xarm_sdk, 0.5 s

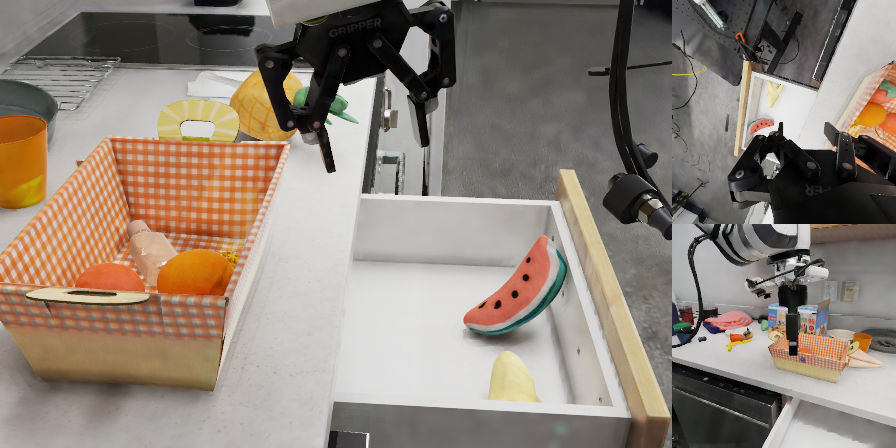R 486 -143 349, -15 -15 -98, 82 54 -21, 70. Camera 299 403 607, 32 -81 -49, -93 -37 0
arm.set_servo_cartesian([485.6, -143.4, 349.3, -168.1, 2.6, 123.8])
arm.set_gripper_position(670)

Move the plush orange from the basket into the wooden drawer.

arm.set_servo_cartesian([622.9, -48.7, 325.9, -153.3, 2.5, 134.9])
arm.set_gripper_position(737)
